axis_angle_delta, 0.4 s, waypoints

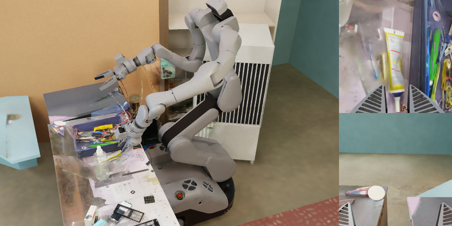R 464 -230 180, 93 0 -37, 0 -100 1, 119. L 474 247 59, 30 -43 -85, 1 -89 46, 32. Base. Camera 796 1661 1254, -31 -76 -56, -93 38 0

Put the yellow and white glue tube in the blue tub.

right position: 0.0 0.0 0.0; rotation: -0.12 0.29 -0.95 0.1
left position: 0.9 -1.6 -3.1; rotation: 0.05 0.90 -0.43 0.1; gripper: 3.3
base: 0.0 0.0 0.0
